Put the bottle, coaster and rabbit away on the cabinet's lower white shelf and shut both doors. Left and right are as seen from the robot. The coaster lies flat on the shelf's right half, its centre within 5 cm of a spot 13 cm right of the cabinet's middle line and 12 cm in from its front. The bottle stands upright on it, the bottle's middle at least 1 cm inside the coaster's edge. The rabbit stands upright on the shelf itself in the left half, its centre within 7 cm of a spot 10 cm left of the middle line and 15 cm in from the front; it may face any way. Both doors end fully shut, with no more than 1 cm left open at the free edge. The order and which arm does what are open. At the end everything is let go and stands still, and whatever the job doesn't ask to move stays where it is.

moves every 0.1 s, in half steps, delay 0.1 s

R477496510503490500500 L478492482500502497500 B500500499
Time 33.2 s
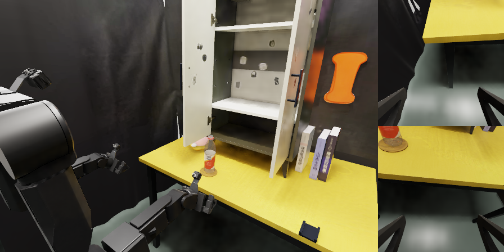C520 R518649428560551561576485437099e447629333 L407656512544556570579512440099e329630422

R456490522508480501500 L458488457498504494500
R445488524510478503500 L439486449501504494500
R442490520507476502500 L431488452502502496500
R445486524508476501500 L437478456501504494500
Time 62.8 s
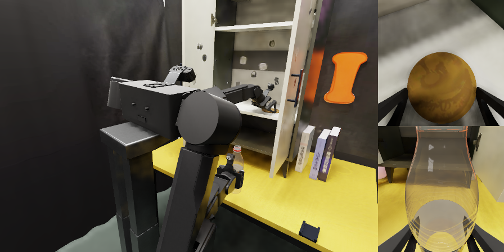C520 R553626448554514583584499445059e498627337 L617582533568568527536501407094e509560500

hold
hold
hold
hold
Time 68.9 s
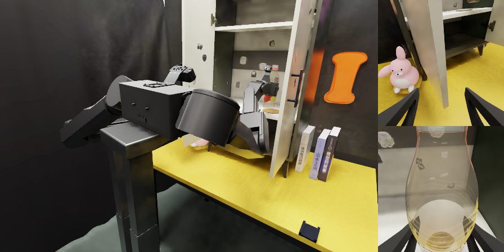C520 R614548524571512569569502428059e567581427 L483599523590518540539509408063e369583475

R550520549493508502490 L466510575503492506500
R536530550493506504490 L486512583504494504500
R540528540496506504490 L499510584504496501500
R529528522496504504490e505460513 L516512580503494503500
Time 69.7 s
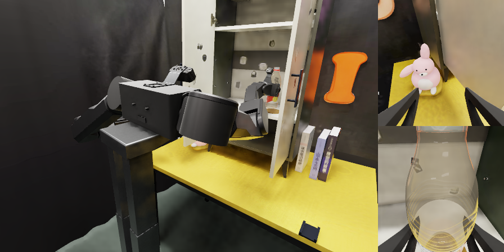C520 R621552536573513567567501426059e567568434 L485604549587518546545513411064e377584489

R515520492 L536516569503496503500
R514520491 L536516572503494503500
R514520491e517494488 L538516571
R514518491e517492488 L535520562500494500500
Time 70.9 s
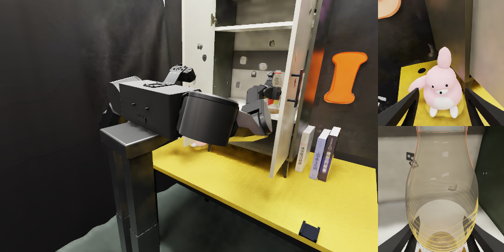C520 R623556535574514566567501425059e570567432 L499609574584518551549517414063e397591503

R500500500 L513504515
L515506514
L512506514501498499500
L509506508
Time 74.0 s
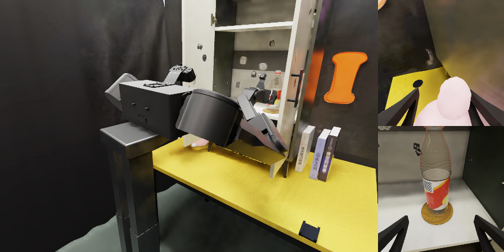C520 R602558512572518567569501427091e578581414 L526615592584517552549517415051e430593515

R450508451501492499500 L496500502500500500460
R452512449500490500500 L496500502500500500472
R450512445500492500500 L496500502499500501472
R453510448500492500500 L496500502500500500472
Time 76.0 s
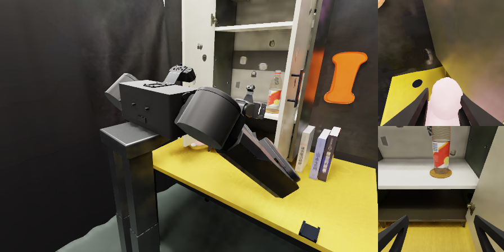C520 R578567483562523575577500436091e579595394 L526615592584517552549517415037e430593515

R497500497
hold
hold
hold
hold
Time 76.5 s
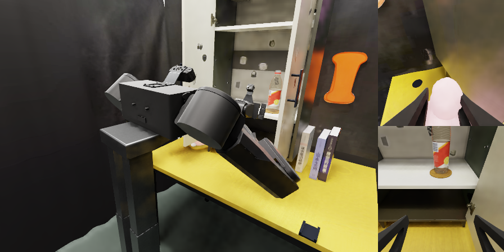C520 R578567483562522575577500436091e579596394 L526615592584517552549517415037e430593515

hold
hold
R499520477501494499460 L491484497
R499542458503490500460 L484468496
R502560445499490501460 L481454496
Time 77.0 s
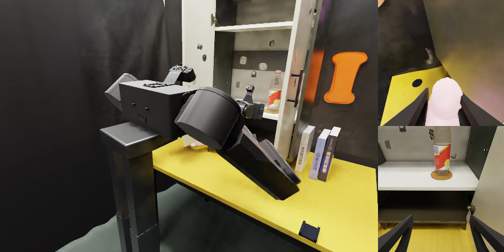C520 R578570480560520578579501439058e579598388 L526614592584519551549516414037e428593515

R501552446500490500460 L464454483504498498490
R498542446504490498460 L454458465506496497490
R501542446503492500473 L453464451506500497490
R502546448501492501494 L456470445506500497490
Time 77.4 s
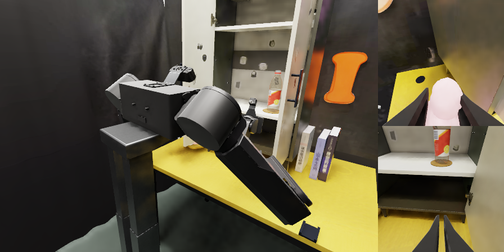C520 R577581470554519582583500445000e578602370 L518612586582521554551516416037e420595511

R504538449506492500500 L454466444506498497490
R507542446504492498500 L453462442505500494490
R507548446501492499500 L451464441507500496490
R507544446503492500500e478496406 L450470442506498497490
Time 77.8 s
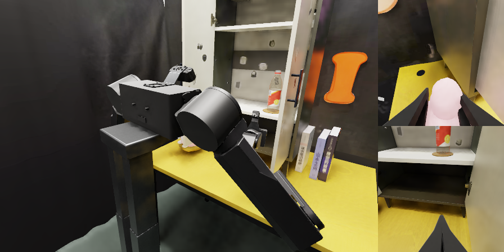C520 R576590460548515587588501452000e575603352 L509610576580520556554516417037e407597504

R507544446503494500500e477492410 L453468439506498497490
R515542443503494500500 L453468439
R519540444501490499500 L454468438504500496490
R529538442501494496500 L453470442504498498490e445500451
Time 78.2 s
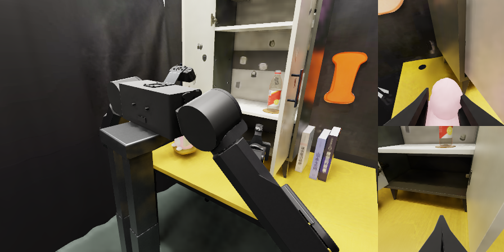C520 R576598450540511591592502460000e572599334 L498610566578520559557516419036e395597496

R539534443500494497500 L454470441504498498490e447500448
R550534443500490500500 L455468439505498494490
R563524441501492496500 L458474434504500496490
R576518448500494494500e507434449 L459478432503498497490
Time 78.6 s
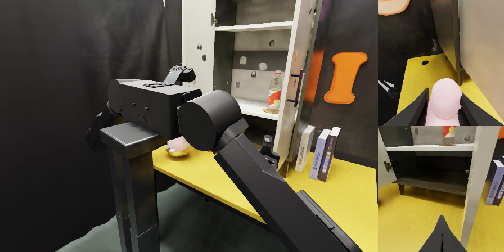C520 R580602440530508595595503470000e573588320 L488608555577520561559516421036e385596486

R576514459501490496500 L461476433
R586506460503492494500 L464476431504500496490
R580508479500496494500 L465482429
R568504503501498496500 L465482426
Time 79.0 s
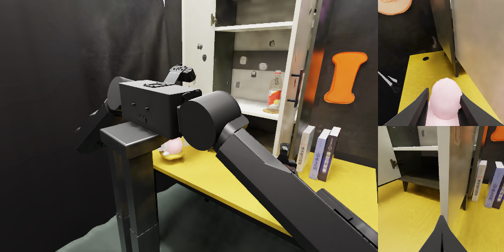C520 R590606433520507598598501480000e575578314 L480607544576520562560517422036e376593476

R554492521506496497500 L466482428
R546494524507496498500 L476482426
R542498523506496500500 L486480421
R538502521504496501500 L493480420501504493490
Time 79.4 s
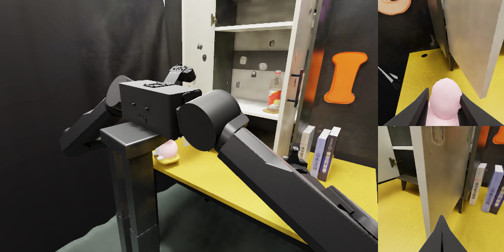C520 R597605436514504599599499486000e577577317 L474607530576520562560518422036e370592465

R535500524504498501500 L513480425501504496490
R529498530504498501500 L530480430e515538451
R524498533504498501500 L547478426501502493490e527552454
R521498530506498500500 L556474432502502489490
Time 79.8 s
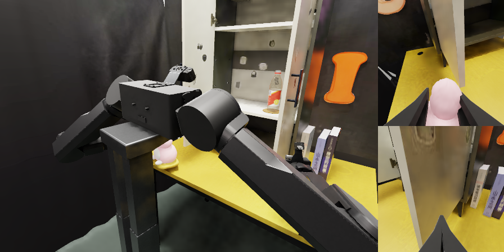C520 R601605441511503599599500489000e579579321 L477608518575521562560519422036e371596457

R521498528 L563476438500504492490
R519500526503498500500 L565476445500502492490
R516496523 L565474445503502491490
R518498519503498500500 L563476444500502492490
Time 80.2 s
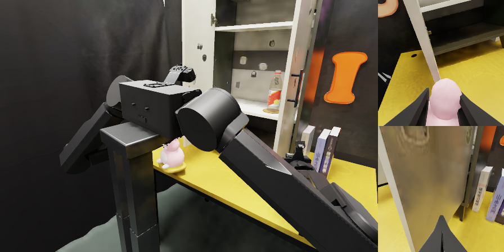C520 R603605444509502600600500491000e580581324 L488608507576521562559519422036e380607452

R513498518 L563476444500502492490
R513498518 L563474447501500490490
R509496517 L565476448500500492490
R508496515504498501500 L563476450500502492490
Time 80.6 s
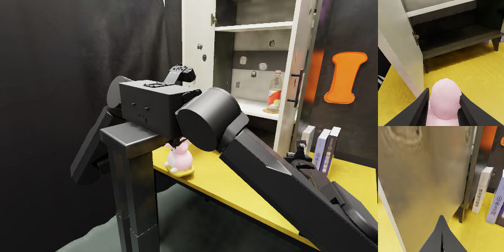C520 R604605446507502600600500493000e581582326 L500607498575521562559519422035e392617447

R508496512 L565464462500502492490
R510498510 L566458474498500493490
R506496508 L567448481501500490490
R505496510 L558442497503500491490
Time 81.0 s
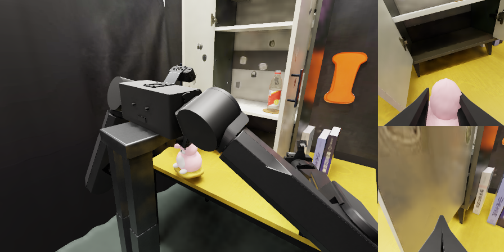C520 R605605446506501600600500494000e581582327 L512603492576520562559518421035e407625445

R503496506 L553438514501500493490
R503498503 L549432527503498494490
L545430528503498494490
L541432533503498494490
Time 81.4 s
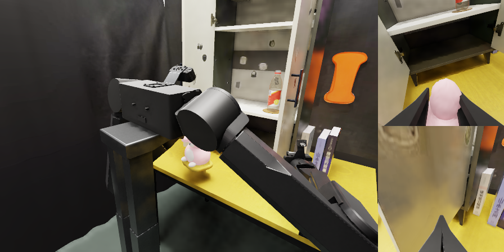C520 R605605447507500600600500493000e581582328 L522593496576521562559518422035e424630452

L538432535503498491490
L539432537501498493490
L537436537
L537434537501498493490
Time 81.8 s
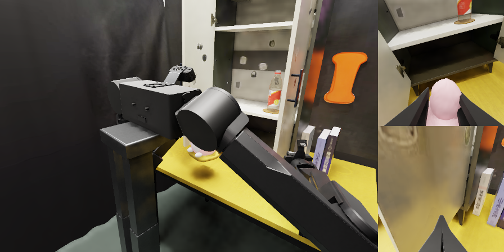C520 R605604447507500600600500493000e581582328 L530582502576520562560518422035e440630463

L537434537501496493490
L538436535
L538434535
L532432536
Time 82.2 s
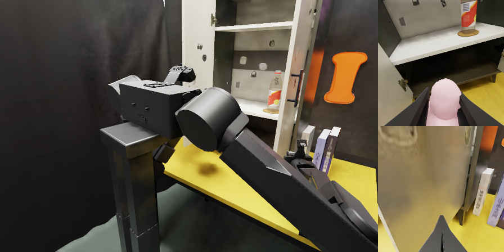C520 R605604447507500600600500493000e581582328 L537571509575519563561517423035e454626473

L531434534
L532430533
L531430531
L529428530500498497490
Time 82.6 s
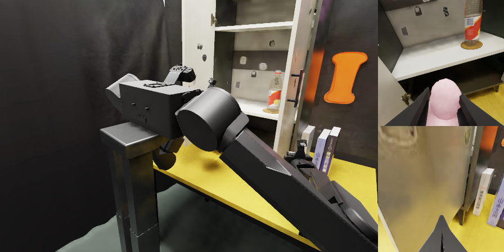C520 R605604447507500600600500493000e581582328 L543560516575519564561518423035e466618483

L528428529
L526424525
L524426525
L521424525
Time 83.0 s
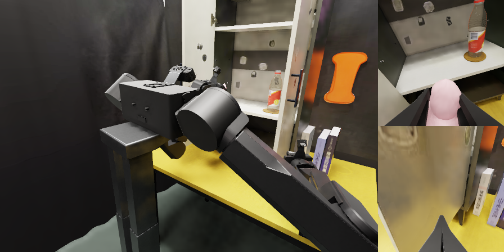C520 R605604447507500600600500493000e581582328 L548548521574519564562518424035e476609492

L519422523
L521422522
L521424522
L526430527
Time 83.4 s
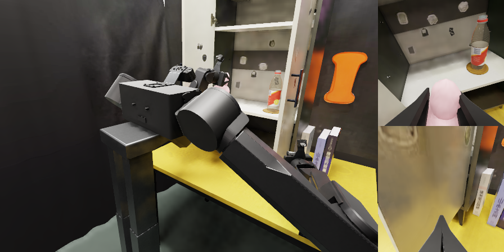C520 R605604447507500600600500493000e581582328 L552534526574519565562518424035e484598498

L531438534498498496490
L534444537
L541462544500492497490e521452522
L546478554500488497490e518460516
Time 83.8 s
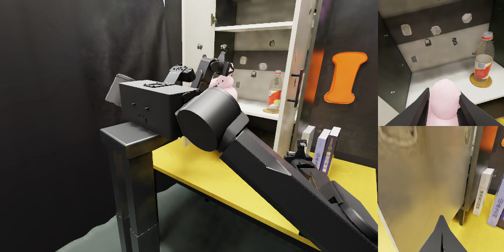C520 R605604447507500600600500493000e581582328 L559523534573517567565515426034e490588503

L550496552500488503490
L547500555499488501490
L550496552500488500490
L554496548500490500490
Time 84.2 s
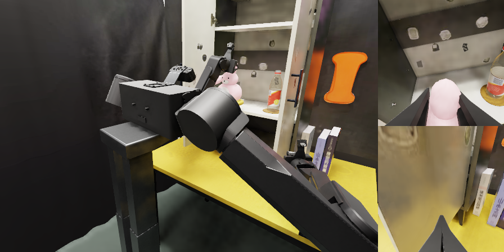C520 R605604447507500600600500493000e581582328 L567523546565517574572517433034e493581505

L557500545499492501490
L554500548499490501490
L554498548499488501490
L555498546499490501490e526442505
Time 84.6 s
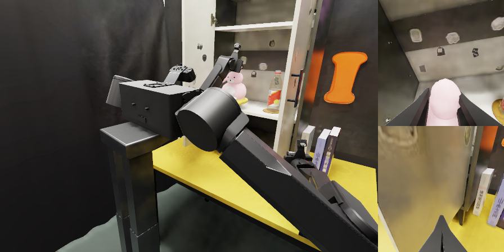C520 R605604447507500600600500493000e581582328 L576524558559517579578517439034e498574506

L558498546499490501490e526436505
L554500548499490501490
L535500527499494501490
L533506517499496501490
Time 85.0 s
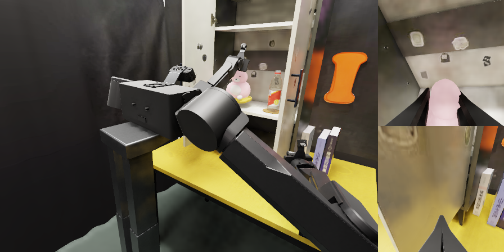C520 R605604447507500600600500493000e581582328 L585525567553519583581517444034e502564506

L532504522501494499490
L533502523500494500490
L527500517499496499490
L517498508e507466501
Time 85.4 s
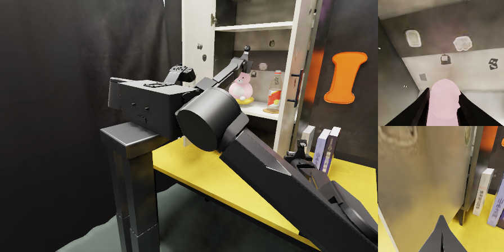C520 R605604447507500600600500493000e581582328 L590527573549517585584517448034e505558505

L510502498e500484503
L503500497
L494502503
L494508503
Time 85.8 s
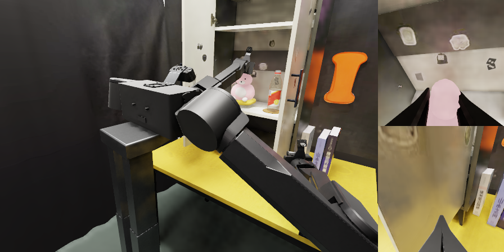C520 R605604447507500600600500493000e581582328 L592528572550518584583516447034e505556505

L494506503
L494504503
L494500503
L494504503
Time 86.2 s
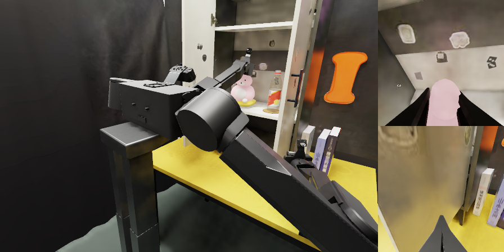C520 R605604447507500600600500493000e581582328 L592530572550518585583516447034e505557505

L493504502
L493504502e493500507
L494502503e493498507
L493500507
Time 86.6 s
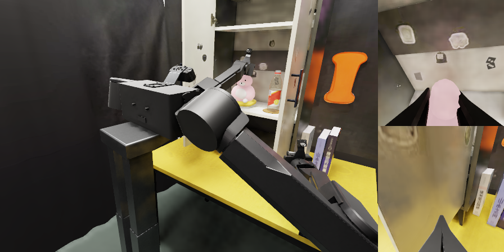C520 R605604447507500600600500493000e581582328 L593530571551517584583516447034e505557505

L492500506
L492500506
L493500507
L493502507
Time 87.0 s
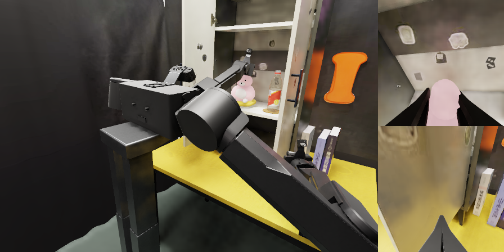C520 R605604447507500600600500493000e581582328 L592530571550517585583516447034e505557506

L496502504
hold
hold
hold
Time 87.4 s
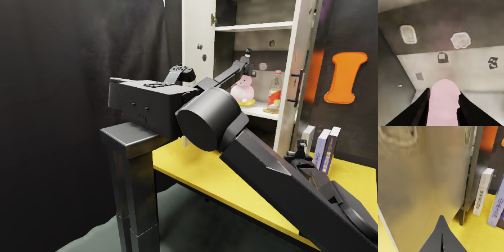C520 R605604447507500600600500493000e581582328 L592530572550517585584516448034e504557506

L500502500500500500540
L500502500500500500540
L500502500499500501540
L500498500500500500520
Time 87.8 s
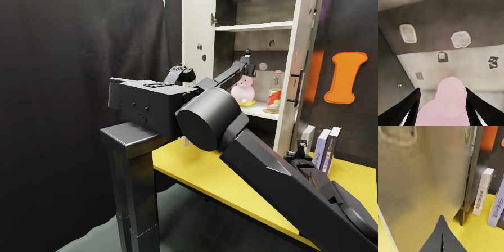C520 R605604447507500600600500493000e581582328 L592531572550517585584516448074e504557506

L500494500500500500506
L501496499
L501494499
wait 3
L491496483
L482492467
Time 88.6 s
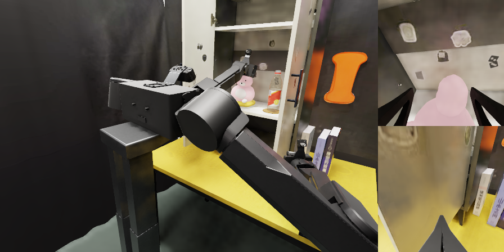C520 R605604447507500600600500493000e581582328 L591531572549520585584516448079e503559506

L470484447506502497500
L462496438
L466498446
L467504447503506494500
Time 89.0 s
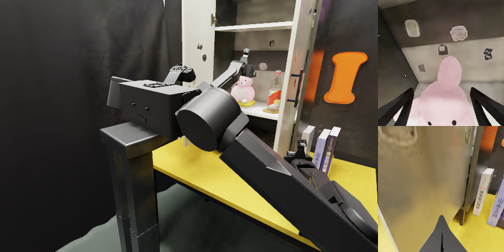C520 R605604447507500600600500493000e581582328 L585531562550519585583516447079e500568506

L459516448500508494500
L456528451500508494500e458560507
L457534452498510496500e455558504
L459526448500510497500
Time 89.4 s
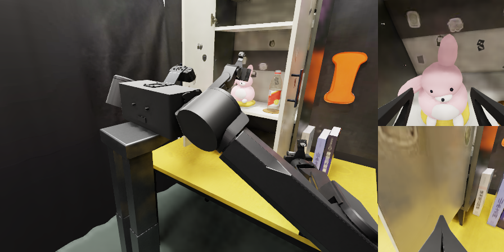C520 R605604447507500600600500493000e581582328 L577537553554520582581513443079e494579506

L459524448500510494500
L459528448500510494500
L456534448498510496500
L460532449498510496500
